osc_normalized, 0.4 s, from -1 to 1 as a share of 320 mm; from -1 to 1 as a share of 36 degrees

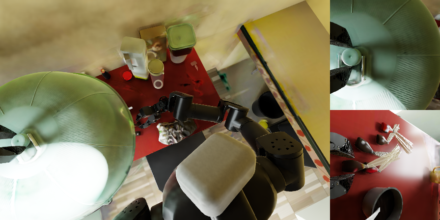R 363 174 21, -3 74 -67, 100 4 0, 33. L 354 420 547, 1 -3 -100, -95 -31 0, 37. Camera 207 68 958, 18 -8 -98, -40 -92 0

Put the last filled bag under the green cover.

[-0.001, -0.009, 0.037, 0.000, 0.000, 0.000, 0.06, 0.000, 0.000, 0.000, 0.000, 0.000, 0.000, 1.00]
